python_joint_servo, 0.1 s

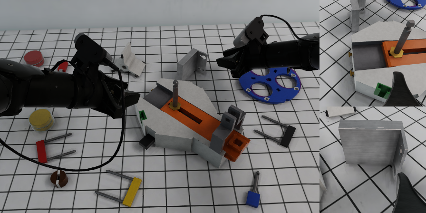R joints 3 139 -107 74 42 -101, 589 -114 77, 50 70 -50, 81 -58 0, 29. L joints -8 95 -59 -70 40 91, 395 114 167, 46 -69 -56, -77 -62 12, 35. Camera 17 48 581, 64 1 -77, -1 -100 -2
right.servo_j([0.057, 2.418, -1.863, 1.295, 0.732, -1.755])
right.gripper.move(0.029)
left.servo_j([-0.135, 1.657, -1.025, -1.220, 0.693, 1.594])
left.gripper.move(0.035)

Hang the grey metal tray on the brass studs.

right.servo_j([0.071, 2.461, -1.919, 1.277, 0.740, -1.733])
right.gripper.move(0.027)
left.servo_j([-0.121, 1.658, -1.008, -1.245, 0.744, 1.616])
left.gripper.move(0.036)
